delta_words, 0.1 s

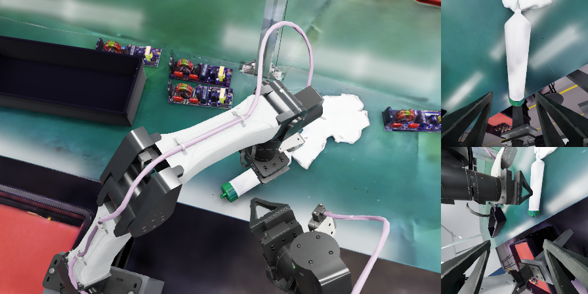R 75 591 105, -35 61 71, 34 79 -51, 79. L 77 708 248, -6 100 -4, 54 0 -84, 66. Camera 799, 0 92 38, 100 0 0

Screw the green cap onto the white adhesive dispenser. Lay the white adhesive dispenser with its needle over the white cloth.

R right 0 L left 48 up 26 away 5 tipnear 1 tipleft 1 close 1
